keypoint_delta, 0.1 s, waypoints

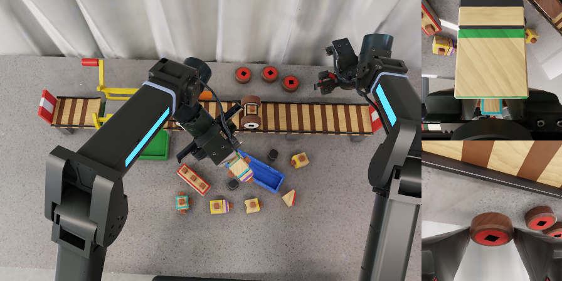R 332 784 454, -16 88 45, -96 -4 -27, 51. L 32 660 201, 57 75 -35, 76 -30 58, 31. Camera 845, -1 94 33, 100 1 0

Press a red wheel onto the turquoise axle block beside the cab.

R478465473442508466520502493 L500500500476509482524490518
